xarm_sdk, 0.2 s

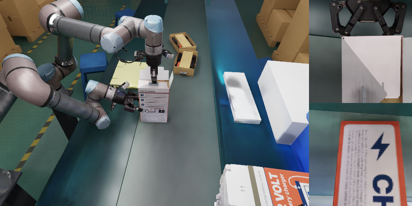R 606 211 111, 90 8 -42, -9 100 0, 69. L 679 206 303, 2 0 -100, -11 99 0, 2. Camera 789 -594 961, -10 70 -71, 99 14 0
right.set_servo_cartesian([606.2, 211.1, 111.1, 179.8, 64.9, -175.2])
right.set_gripper_position(672)
left.set_servo_cartesian([678.8, 205.7, 302.6, -180.0, 1.1, -173.6])
left.set_gripper_position(17)

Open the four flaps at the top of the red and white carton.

right.set_servo_cartesian([607.4, 209.4, 110.0, 180.5, 64.8, -174.8])
right.set_gripper_position(278)
left.set_servo_cartesian([679.7, 205.6, 312.5, -179.9, 1.3, -173.7])
left.set_gripper_position(0)
